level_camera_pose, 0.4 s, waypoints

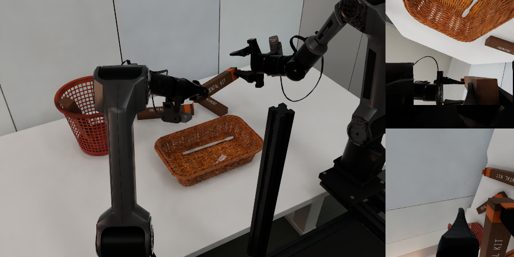R 131 613 1059, -73 34 60, 23 94 -25, 54. L 21 646 948, 68 50 53, -72 35 60, 24. Camera 829, 0 63 77, 100 0 0
R533653515427534560523594475054 L505661487568550553428535560024

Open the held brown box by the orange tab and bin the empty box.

R537655522427535559525594475055 L505661487568550553428535560020
